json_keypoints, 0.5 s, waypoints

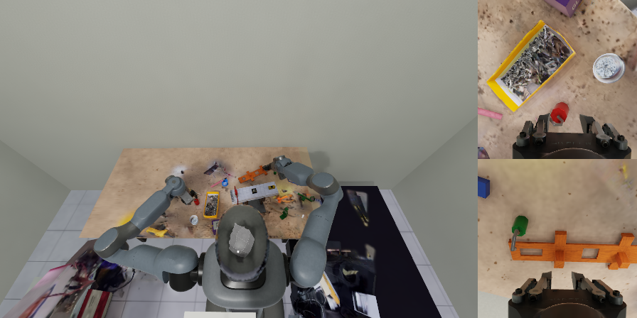R 739 -157 71, 54 29 -79, -47 88 0, 30. L 446 323 105, 21 -7 -98, -67 72 -19, 47. Camera -122 -9 1254, 62 3 -78, 1 -100 -3
{"right": {"points": [673.8, -192.1, 165.4, 750.7, -179.5, 70.9, 727.4, -135.5, 70.9]}, "left": {"points": [421.1, 331.7, 221.6, 423.3, 347.2, 98.0, 468.2, 299.2, 111.0]}}

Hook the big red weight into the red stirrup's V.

{"right": {"points": [673.8, -192.4, 165.4, 751.1, -180.5, 70.9, 727.1, -135.1, 70.9]}, "left": {"points": [455.8, 397.2, 221.0, 430.9, 364.2, 103.3, 492.6, 338.2, 117.4]}}
